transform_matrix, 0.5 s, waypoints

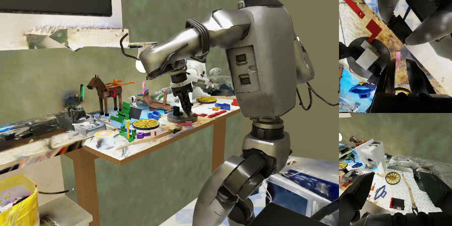R 165 -276 203, 90 36 -25, 37 -93 -3, 82. L 162 79 50, -18 -18 -97, -72 69 0, 18. Camera -363 749 302, 64 -71 -29, -74 -67 0
right matrix: 0.246 0.370 0.896 0.165 0.069 -0.929 0.364 -0.276 0.967 -0.028 -0.255 0.203; gripper: 0.082
left matrix: -0.666 -0.724 -0.178 0.162 -0.700 0.690 -0.185 0.079 0.256 0.002 -0.967 0.050; gripper: 0.018

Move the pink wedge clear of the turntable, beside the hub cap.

left matrix: -0.669 -0.722 -0.173 0.162 -0.697 0.691 -0.190 0.078 0.257 -0.007 -0.966 0.052
